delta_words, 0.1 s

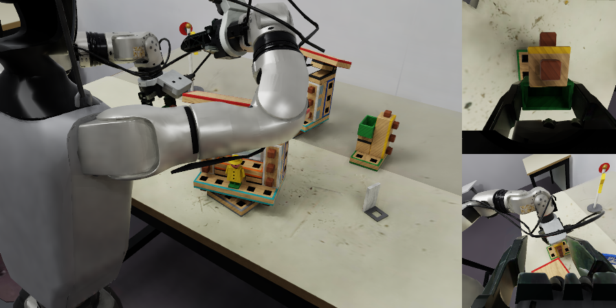R -61 263 741, -70 39 60, 71 30 63, 50. L -148 461 827, 19 98 -11, -54 2 -84, 52. Camera 541, 0 55 83, 100 0 0

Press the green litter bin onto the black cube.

R open 1 L right 1 away 1 tipaway 0 close 40
